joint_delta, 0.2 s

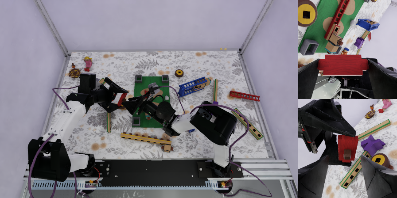R joints 54 109 43 75 0 38, 278 121 171, 57 81 14, 69 -39 -61, 56. L joints -7 73 52 -28 30 -65, 296 153 162, 50 -56 -66, 49 -44 75, 83. Camera -169 11 944, 51 1 -86, 1 -100 -1

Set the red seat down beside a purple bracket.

R499402403435534488501 L501493502487474432459
